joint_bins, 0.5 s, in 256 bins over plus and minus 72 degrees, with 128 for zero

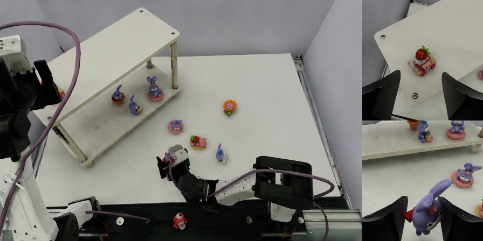R joints 80 98 33 57 47 6, 196 64 112, 85 52 -9, 52 -85 1, 45. L joints 14 66 112 -71 1 0, 239 358 434, 88 20 -43, 22 -97 0, 64. Camera -165 9 952, 51 0 -86, -1 -100 0

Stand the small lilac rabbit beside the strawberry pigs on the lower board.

120 145 156 119 110 125 0 128 128 128 128 128 128 197
